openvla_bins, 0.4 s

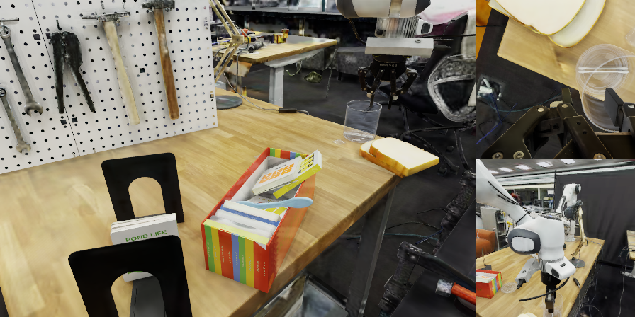R 379 -146 831, 3 86 50, -92 -17 36, 40. Camera 393, -3 -87 -49

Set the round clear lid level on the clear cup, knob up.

83 129 100 127 121 124 117
